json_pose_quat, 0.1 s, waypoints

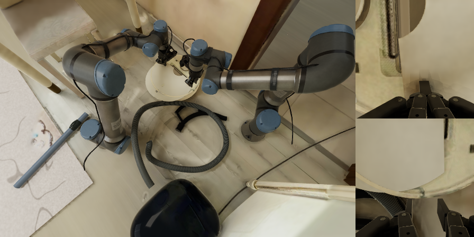R 286 -98 149, 0 2 -100, 65 -76 -2, 34. L 491 83 94, 0 2 -100, -65 76 1, 0. Camera -264 13 1038, 34 0 -94, -5 -100 -1
{"right": {"position": [0.286, -0.098, 0.149], "rotation": [0.009, -0.938, -0.347, -0.002], "gripper": 0.034}, "left": {"position": [0.491, 0.083, 0.094], "rotation": [0.001, -0.348, 0.937, 0.008], "gripper": 0.000}}

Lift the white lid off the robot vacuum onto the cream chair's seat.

{"right": {"position": [0.286, -0.098, 0.150], "rotation": [0.008, -0.938, -0.346, -0.006]}, "left": {"position": [0.488, 0.087, 0.094], "rotation": [0.002, -0.354, 0.935, 0.008]}}
